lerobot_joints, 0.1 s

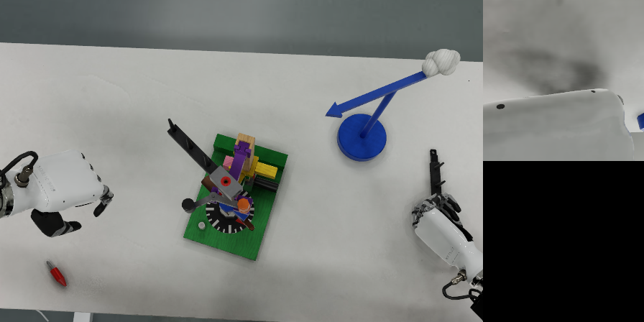R joints 6 -37 66 73 141 -38 -6, 423 -360 10, 62 -22 -75, 32 95 -1, 30, tips -42 128 184, -42 178 195, -48 131 147, -67 136 137, -87 143 129. L joints -101 75 8 -103 93 -33 -28, 316 243 226, -33 -10 -94, 68 -72 -16, 24, tips 18 112 196, 17 171 199, 28 130 154, 49 134 148, 71 139 144. Camera 195 9 956, 30 2 -96, 6 -100 0
{"right_j1.pos": 5.5, "right_j2.pos": -37.4, "right_j3.pos": 65.9, "right_j4.pos": 73.0, "right_j5.pos": 140.5, "right_j6.pos": -37.9, "right_j7.pos": -5.7, "right_grip.pos": 32, "right_thumb_x.pos": -42.1, "right_thumb_y.pos": 128.3, "right_thumb_z.pos": 184.1, "right_index_x.pos": -42.0, "right_index_y.pos": 177.7, "right_index_z.pos": 195.4, "right_middle_x.pos": -47.6, "right_middle_y.pos": 131.2, "right_middle_z.pos": 147.2, "right_ring_x.pos": -67.4, "right_ring_y.pos": 135.6, "right_ring_z.pos": 137.1, "right_little_x.pos": -87.3, "right_little_y.pos": 143.1, "right_little_z.pos": 129.5, "left_j1.pos": -101.3, "left_j2.pos": 74.9, "left_j3.pos": 8.5, "left_j4.pos": -103.1, "left_j5.pos": 93.1, "left_j6.pos": -32.5, "left_j7.pos": -28.1, "left_grip.pos": 23, "left_thumb_x.pos": 17.7, "left_thumb_y.pos": 112.1, "left_thumb_z.pos": 195.6, "left_index_x.pos": 16.5, "left_index_y.pos": 171.0, "left_index_z.pos": 199.4, "left_middle_x.pos": 27.6, "left_middle_y.pos": 129.6, "left_middle_z.pos": 154.0, "left_ring_x.pos": 49.1, "left_ring_y.pos": 133.6, "left_ring_z.pos": 148.4, "left_little_x.pos": 70.7, "left_little_y.pos": 138.8, "left_little_z.pos": 144.4}

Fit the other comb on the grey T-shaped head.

{"right_j1.pos": 6.2, "right_j2.pos": -36.6, "right_j3.pos": 65.6, "right_j4.pos": 71.6, "right_j5.pos": 139.7, "right_j6.pos": -38.4, "right_j7.pos": -6.4, "right_grip.pos": 38, "right_thumb_x.pos": -42.1, "right_thumb_y.pos": 128.5, "right_thumb_z.pos": 184.0, "right_index_x.pos": -42.0, "right_index_y.pos": 177.6, "right_index_z.pos": 195.4, "right_middle_x.pos": -47.6, "right_middle_y.pos": 131.2, "right_middle_z.pos": 147.2, "right_ring_x.pos": -67.4, "right_ring_y.pos": 135.6, "right_ring_z.pos": 137.1, "right_little_x.pos": -87.3, "right_little_y.pos": 143.1, "right_little_z.pos": 129.5, "left_j1.pos": -101.3, "left_j2.pos": 74.9, "left_j3.pos": 8.5, "left_j4.pos": -103.1, "left_j5.pos": 93.1, "left_j6.pos": -32.5, "left_j7.pos": -28.1, "left_grip.pos": 30, "left_thumb_x.pos": 17.7, "left_thumb_y.pos": 112.8, "left_thumb_z.pos": 195.6, "left_index_x.pos": 16.6, "left_index_y.pos": 170.4, "left_index_z.pos": 199.3, "left_middle_x.pos": 27.6, "left_middle_y.pos": 129.6, "left_middle_z.pos": 153.9, "left_ring_x.pos": 49.1, "left_ring_y.pos": 133.6, "left_ring_z.pos": 148.4, "left_little_x.pos": 70.7, "left_little_y.pos": 138.8, "left_little_z.pos": 144.4}
